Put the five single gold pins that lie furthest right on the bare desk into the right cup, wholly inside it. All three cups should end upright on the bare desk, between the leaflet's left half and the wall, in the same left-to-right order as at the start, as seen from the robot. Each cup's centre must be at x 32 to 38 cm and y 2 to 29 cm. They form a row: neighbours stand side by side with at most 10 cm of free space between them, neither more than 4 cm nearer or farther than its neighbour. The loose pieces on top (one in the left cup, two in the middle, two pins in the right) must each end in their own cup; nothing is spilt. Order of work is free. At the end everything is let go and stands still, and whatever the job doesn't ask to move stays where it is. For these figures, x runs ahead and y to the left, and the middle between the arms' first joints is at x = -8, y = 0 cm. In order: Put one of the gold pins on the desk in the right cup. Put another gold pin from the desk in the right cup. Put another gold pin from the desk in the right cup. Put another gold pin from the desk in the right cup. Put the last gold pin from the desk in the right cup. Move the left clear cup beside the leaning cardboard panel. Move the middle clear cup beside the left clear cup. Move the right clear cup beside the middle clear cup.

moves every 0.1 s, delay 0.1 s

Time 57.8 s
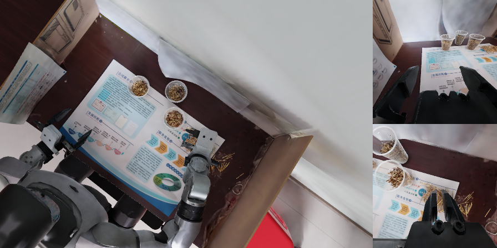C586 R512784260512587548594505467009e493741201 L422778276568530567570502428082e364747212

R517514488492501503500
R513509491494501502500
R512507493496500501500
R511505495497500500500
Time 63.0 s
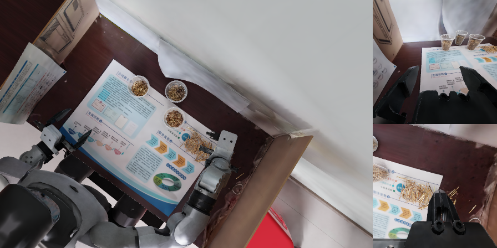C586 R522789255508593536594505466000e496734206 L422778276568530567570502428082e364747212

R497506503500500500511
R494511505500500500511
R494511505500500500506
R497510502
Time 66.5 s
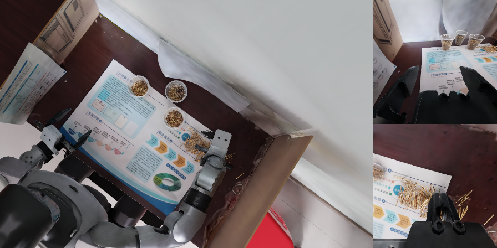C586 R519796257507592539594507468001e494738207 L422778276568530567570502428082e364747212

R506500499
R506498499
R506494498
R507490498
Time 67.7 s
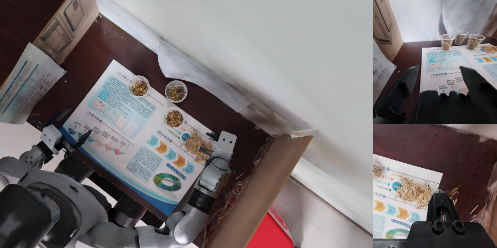C586 R522791254508594535594505466001e496735206 L422778276568530567570502428082e364747212

R502494504
R501496503
R500498502
hold
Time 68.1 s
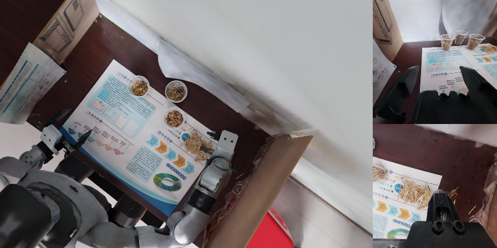C586 R522790255508593536594505466001e496734206 L422778276568530567570502428082e364747212

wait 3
R489489506504494498500
R478478513508488497500
R468470520511482496500
R464469524513480496500
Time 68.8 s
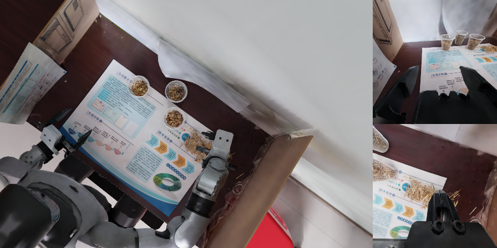C586 R517784258506590544597505477001e496734203 L422778276568530567570502428082e364747212

R464473524513481497500
R464477524513482498500
R473484519510487498500
R473489518510488499500
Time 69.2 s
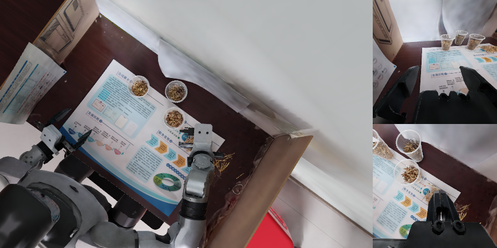C586 R505776266498583556600503499001e496734201 L422778276568530567570502428082e364747212

R471491520511486499500
R474493518510488500500
R476497516509488500500
R477503514507489500500
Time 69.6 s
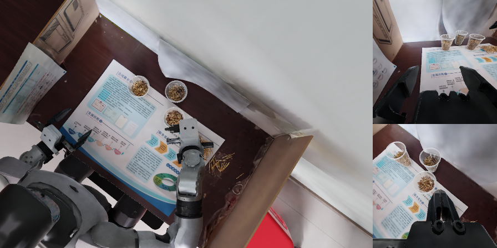C586 R497773272490576565599502513001e496735201 L422778276568530567570502428082e364747212

R478504514507489500500
R481504512506491500500
R488503507504495500500
R492506504502496500500
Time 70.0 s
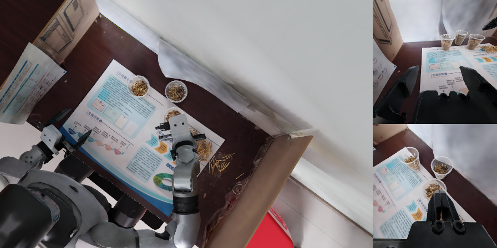C586 R491774277483571569597501523001e495737202 L422778276568530567570502428082e364747212

R495509502501497500500
R495511502501497500500
R496511502500497500500
R496510502
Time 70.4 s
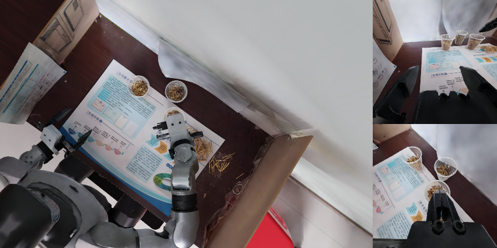C586 R489776278481570569596500526001e495739203 L422778276568530567570502428082e364747212

R496510501500497500500
R497508502
R498506501
R498504500
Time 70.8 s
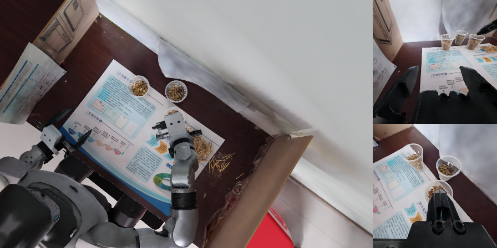C586 R488778278480570569596500528001e494739203 L422778276568530567570502428082e364747212

R498503499
R498503499
R498502499
R498502500
hold
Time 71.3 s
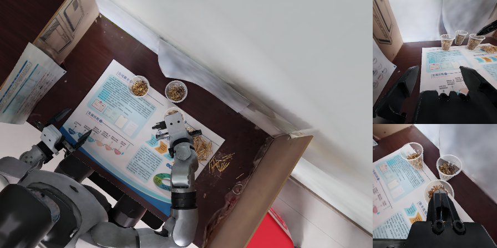C586 R488779278479570568596500529001e494740203 L422778276568530567570502428082e364747212

hold
hold
hold
hold
R500500500500500500510
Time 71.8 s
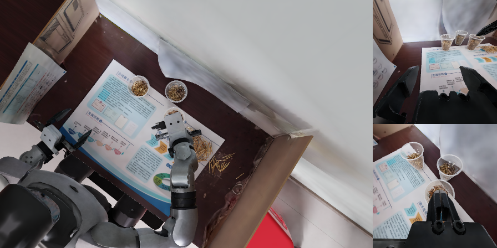C586 R488779278479570568596500529001e494740204 L422778276568530567570502428082e364747212

R500500500500500500510
R500500500500500500506
hold
hold
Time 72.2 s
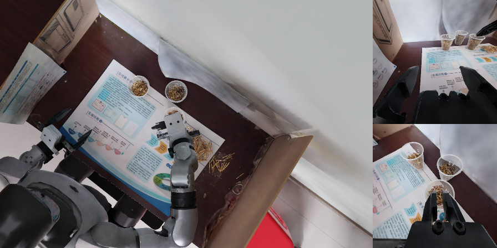C586 R488779278479570568596500529010e494740203 L422778276568530567570502428082e364747212

hold
R500486500503500501500
R500473500506500502500
R511475490506508502500
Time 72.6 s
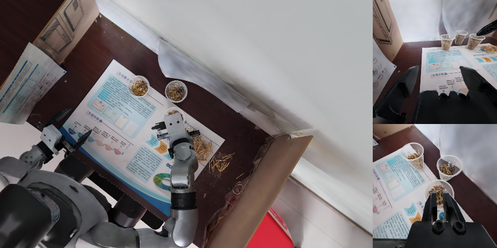C586 R488776278479568570596499529010e494740201 L422778276568530567570502428082e364747212

R520486480503517502500
R526494475501523502500
R525493478501523501500
R526495479501523501500
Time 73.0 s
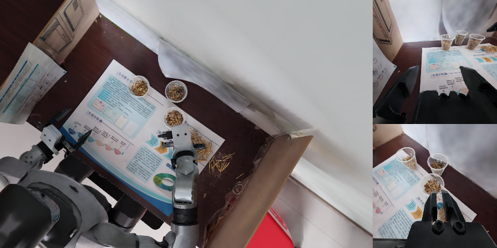C586 R496774270494567574600501507010e493739193 L422778276568530567570502428082e364747212

R526497478501524501500
R527499478500524501500
R526500478500524501500
R527502477499524501500
